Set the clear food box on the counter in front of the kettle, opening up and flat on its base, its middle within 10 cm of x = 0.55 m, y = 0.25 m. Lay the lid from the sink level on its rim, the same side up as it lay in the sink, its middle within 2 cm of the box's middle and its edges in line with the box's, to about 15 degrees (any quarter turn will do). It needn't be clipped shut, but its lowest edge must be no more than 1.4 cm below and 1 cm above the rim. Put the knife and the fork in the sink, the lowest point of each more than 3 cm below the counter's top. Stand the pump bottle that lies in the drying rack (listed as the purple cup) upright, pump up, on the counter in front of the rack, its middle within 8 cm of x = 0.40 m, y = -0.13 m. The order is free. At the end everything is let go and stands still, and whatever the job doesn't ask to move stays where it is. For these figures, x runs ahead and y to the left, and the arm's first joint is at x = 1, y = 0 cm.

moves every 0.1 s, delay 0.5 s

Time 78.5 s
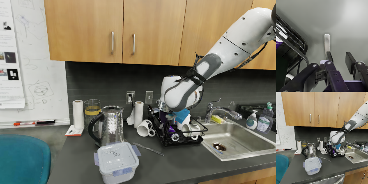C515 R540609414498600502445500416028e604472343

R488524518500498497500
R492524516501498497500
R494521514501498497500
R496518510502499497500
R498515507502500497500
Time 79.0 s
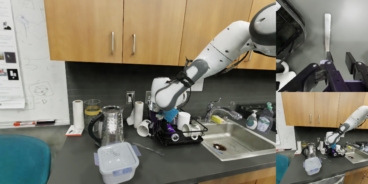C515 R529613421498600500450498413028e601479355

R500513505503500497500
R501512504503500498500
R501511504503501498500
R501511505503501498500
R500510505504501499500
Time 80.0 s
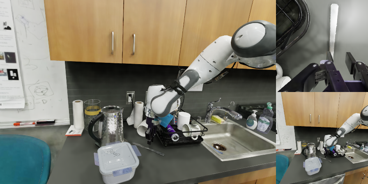C515 R526624424499600497453497412028e598488365

R500502504504501499500
R500502504504501499500
R500502504504501499500
R500502504504501499500
R500502504504501499500
R500502503503501499500
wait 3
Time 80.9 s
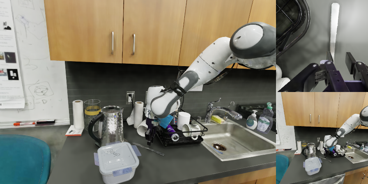C515 R526625425499600497453497412028e598489365

hold
hold
hold
hold
hold
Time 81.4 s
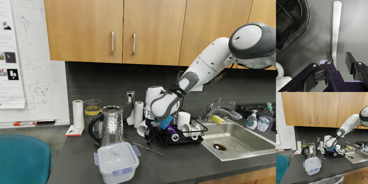C515 R526626426500600500452500412028e597489365

R501505499
R501511499
R501516499
R501519499
R500519499
R499516500
R499512500
R498509501
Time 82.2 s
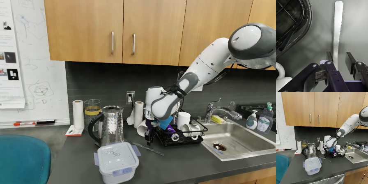C515 R526627426500600500452500412028e597489366

R498507502
R498507503
R498507503
R498507503
R498507503
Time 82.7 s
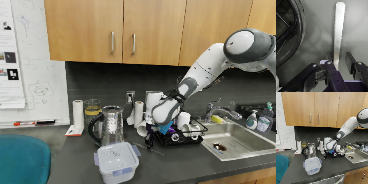C515 R527633425500600500452500412028e595492368

R498505503
R498503504
R497502504
R498502504
R498502503
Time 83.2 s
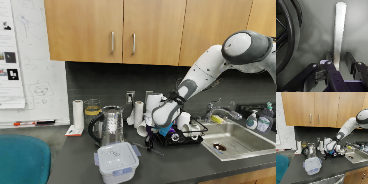C515 R527636425500600500452500412028e595493369

R498502503
R498502503
R498502503
R498502503
R498502503
R498502502
R499502501
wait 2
R501502499500500500473
R501503499500500500473
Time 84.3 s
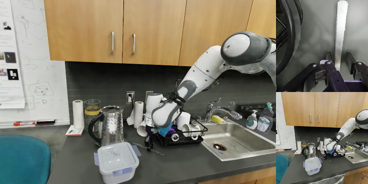C515 R526636426500600500452500412028e595494369

R501503499500500500475
R502503500500500499485
R503500499499500500490
R503500499499500500490
R503500499499500500490
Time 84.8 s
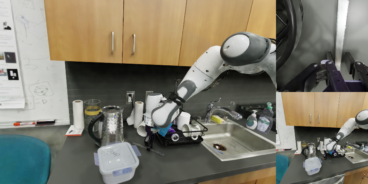C515 R526636426500600500452500412021e594494369

R503500499
R503500499
R503500499
R503500499
R503500499
R503500499
R503479498500499500490
R503459497501497500490
R509442490503493500490
R516428482504490500490
R534428469506488500490
R534446470505491499490
R547453464505491499490
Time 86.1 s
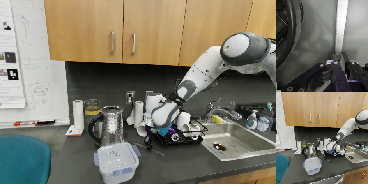C515 R526635426500600501452500412011e595493368

R550465467505491500490
R552470469506491501490
R555474473506492501490
R544478478506494500490
R544480481506494500490
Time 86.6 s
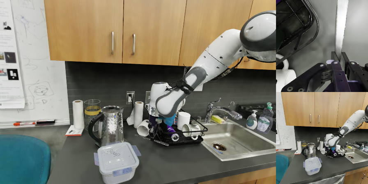C515 R531618423499600505461504408011e601481358

R544482483506494500490
R548483484507494500490
R541485488506495500490
R543485490507495500490
R545486491506495500490
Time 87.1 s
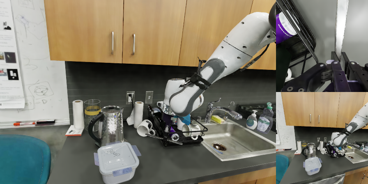C515 R547611416497600508469506405011e606471343

R551487492507495500490
R544488494506496499490
R545489496506496499490
R546489498506496499490
R550490499506496500490
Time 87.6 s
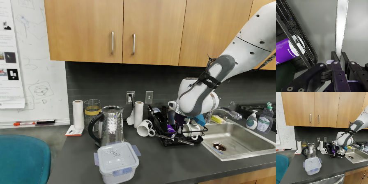C515 R561609413495599510474509404011e607467332

R541491499506497500490
R541491499505497500490
R541492500505497500490
R545492501505496500490
R537493501505497499490
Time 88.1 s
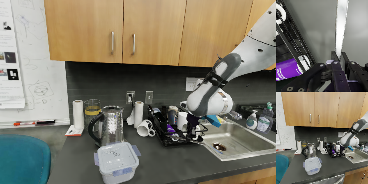C515 R577608412494599513478511403011e608465324

R537494502504497499490
R537495503504497500490
R543496505504497500490
R536496505504498500490
R537498507503498500490
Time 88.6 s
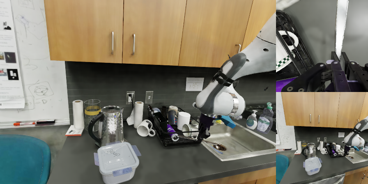C515 R593608413493599515481513403011e610465322

R538501509502498500490
R543503511
R536502512
R537504515
R537506518501498500490
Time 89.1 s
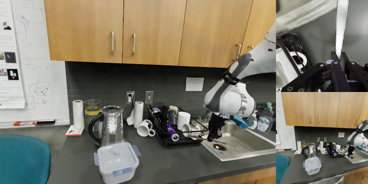C515 R608608415493598516483515403011e613465323

R541507520
R534506518
R534508520500499500490
R534510521
R537511524499499500490
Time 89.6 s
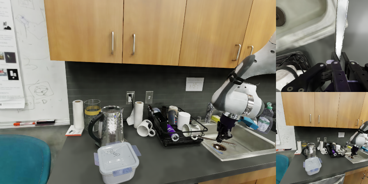C515 R622610417493598516484515402011e616465327

R531509520
R532512522498498500490
R532515524498498499490
R535517526498498499490
R529514522498498499490
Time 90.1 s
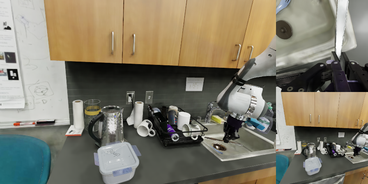C515 R636613422494599516485515402011e621468335

R529518524498497499490
R528521526497497499490
R529524529497497499490
R524520525497498499490
R521525526497498499490
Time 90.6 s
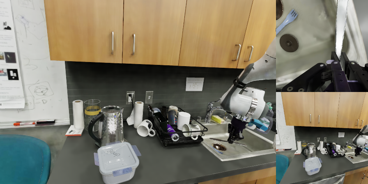C515 R648619428495599514484513402011e625472345

R519529527497498499490
R519533529497498499490
R515527525498498499490
R512531524497498499490
R509534523497498499490
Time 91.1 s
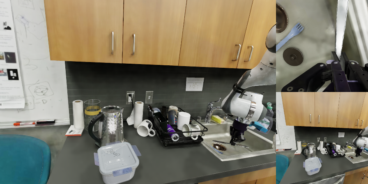C515 R658627436496599510485509402011e630480356

R508538524496499499490
R506531521497500499490
R504533518497500498490
R502532516497499498490
R500530514497499498490
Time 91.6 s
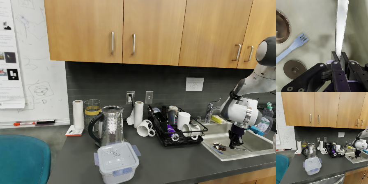C515 R664639442497600506487506401011e634490367

R499526513498499498490
R499521512
R500516510
R500511509
R500508508
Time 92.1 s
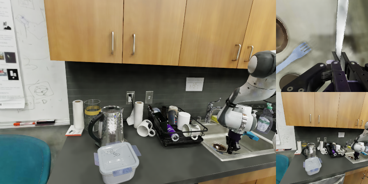C515 R666653447498600502489502401011e636501376

R500506508
R500505508
R500505508
R500505508
R499502508
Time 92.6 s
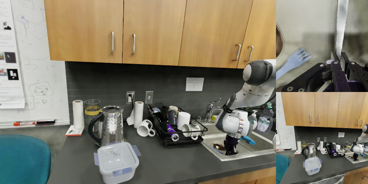C515 R666662448498600500490500401011e637509380

R499499508
R499497508
R499496508
R499496507
R499496507
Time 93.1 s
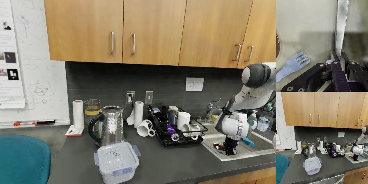C515 R666665448499600499490499401011e637511381

R499496507
R499496507
R499496507
R498496506
R497497504
R497498502
R497498501
R498498501
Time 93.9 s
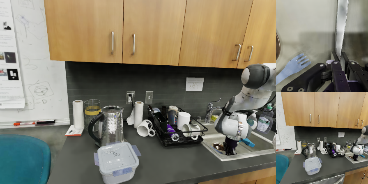C515 R666666448499600500490500401011e637512382

R498498501
R498498500
R498498500
R498498500
R498498500
R498498500
R498498500
R498498500
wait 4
R500481499499498500540
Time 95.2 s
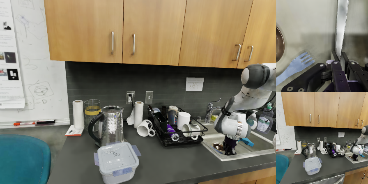C515 R666665450500600501489501401011e637512382

R500464499500496500540
R492454496502489499540
R485451490503482499538
R473454482504477500529
R466457477505474500520
R461457469507473500511
R458455462509473500500
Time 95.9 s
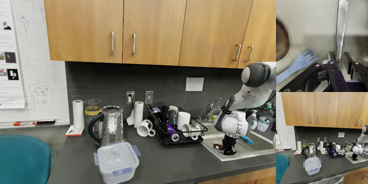C515 R666661452501600503492503400026e637509380

R457452454510475500500
R457449447510477500500
R458447442509481500500
R460446440508483499500
R460446441506486499500
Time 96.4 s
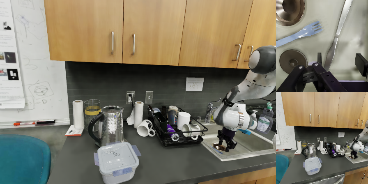C515 R655645450501599510518510402060e634495371

R459447444505488499500
R456448452503489498500
R454449459501489498500
R457456470499489497500
R460461480498489497500
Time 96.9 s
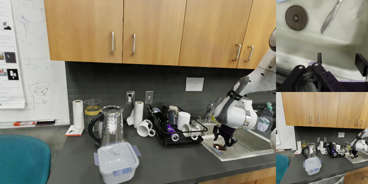C515 R637629436495597522542522412060e632479354

R463466489498489497500
R474475494498492499500
R471479501498491500500
R465480506497489501500
R457479511496486502500
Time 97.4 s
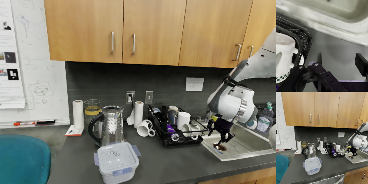C515 R617612423491596525553526419060e618467333

R464481512497488502500
R462482515496486502500
R460483517495484501500e511500509
R462485517495485501500e514500513
R457486521494482502500
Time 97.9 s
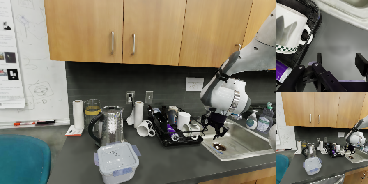C515 R606604421491598520563521425060e605465323

R456488522493479503500
R457491525492476503500
R457493527492475503500
R458496527492474503500
R458498526492474504500
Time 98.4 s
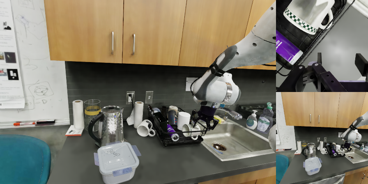C515 R594599424491599514577516438060e605465322

R460500524492473504500
R462501524492473504500
R465503523493472503500
R467506522493472503500
R472511519494471502500
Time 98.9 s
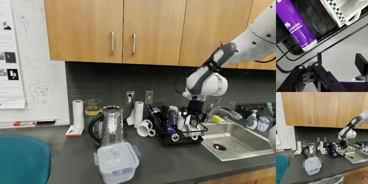C515 R582595430493600505592509463060e611467331

R478515516494473502500
R485514513495479502500e525525540
R490515510496487503500e525523534
R493513509496493504500
R495512507496497504500
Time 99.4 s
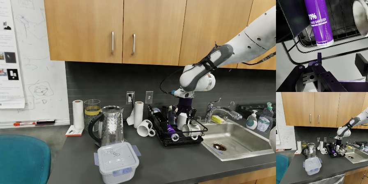C515 R571596436495600496600505495060e619471344

R496510506497499504500
R495509504497499503500e520516518
R495509504498500503500e520516517
R495507504498500503500
R496505504497501504500
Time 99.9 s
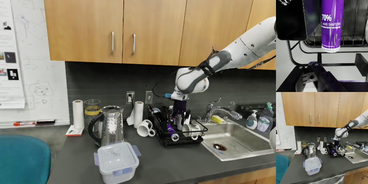C515 R567601438497600493599504516060e624477354

R496503505497501503500
R496500505498501503500
R497499505498501503500
R497499504498501502500
R497499504498501502500
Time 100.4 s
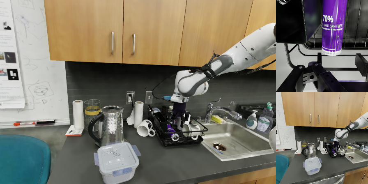C515 R567604438497600493598504517060e628480357

R497499504498501502500
R497499504498500503500
R497499504498500503500
R498499503498500502500
R499500502
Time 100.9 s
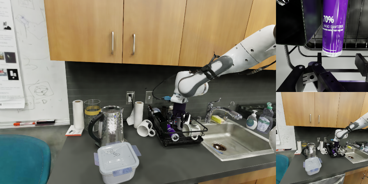C515 R566605438497600492598505517060e629481358

R499499502
R499499502
R499499502
R499500502
R499500502
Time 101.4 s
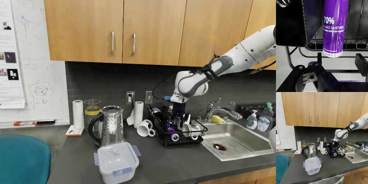C515 R566605438496600492598505517060e629481359

R499500502
R499500502
hold
hold
hold
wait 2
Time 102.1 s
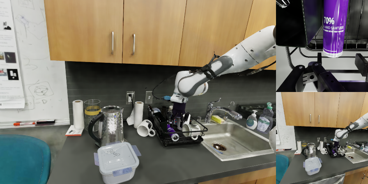C515 R566605438496600491598506516060e629481359

hold
hold
hold
hold
hold
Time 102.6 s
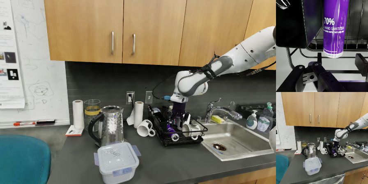C515 R566605439495599491598506516060e630482360

hold
R499502500
R499506500
R499507500
R499509500e509509508
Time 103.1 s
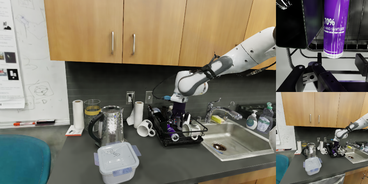C515 R566605439495599490598507517060e630482360

R499511501e510510509
R498510501
R497511501
R497510501
R497509502
R497509502e507509508
R497510502e507510509
R497510502
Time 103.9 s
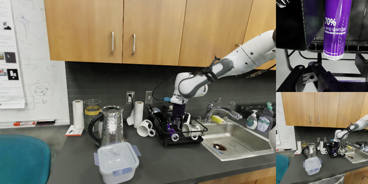C515 R566607439495599490598507519060e632484362

R497510501
R497511501
R497509501
R497510501
R498511501
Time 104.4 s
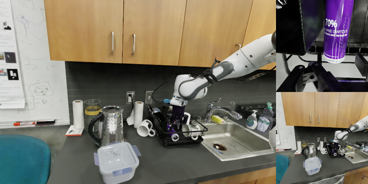C515 R566610439495599490598507519060e634487364

R498511502e503508506
R498512502e503508507
R497513502
R497512502
R497512502
